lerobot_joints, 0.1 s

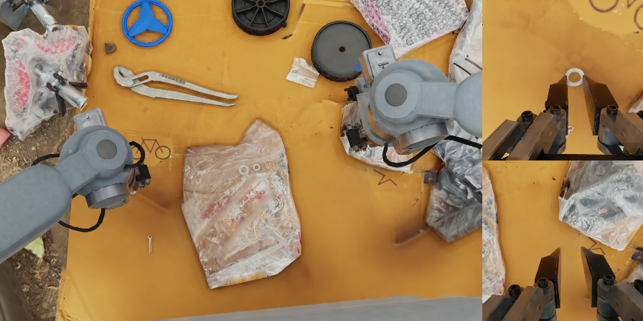R joints 0 40 -79 106 129 -26 54, 309 -195 133, 0 0 -100, 16 -99 0, 19. L joints 39 -43 41 -94 -120 19 -61, 289 205 41, 0 1 -100, 26 -97 -1, 15. Camera 120 28 1193, 17 -2 -99, -10 -99 0
{"right_j1.pos": -0.1, "right_j2.pos": 39.9, "right_j3.pos": -79.1, "right_j4.pos": 105.5, "right_j5.pos": 128.8, "right_j6.pos": -25.9, "right_j7.pos": 53.9, "right_grip.pos": 19, "left_j1.pos": 39.5, "left_j2.pos": -43.2, "left_j3.pos": 41.2, "left_j4.pos": -94.1, "left_j5.pos": -120.0, "left_j6.pos": 18.9, "left_j7.pos": -60.6, "left_grip.pos": 14}

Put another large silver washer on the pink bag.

{"right_j1.pos": -0.1, "right_j2.pos": 39.9, "right_j3.pos": -79.1, "right_j4.pos": 105.5, "right_j5.pos": 128.8, "right_j6.pos": -25.9, "right_j7.pos": 53.9, "right_grip.pos": 19, "left_j1.pos": 38.7, "left_j2.pos": -47.4, "left_j3.pos": 41.3, "left_j4.pos": -94.7, "left_j5.pos": -120.5, "left_j6.pos": 17.1, "left_j7.pos": -64.6, "left_grip.pos": 10}
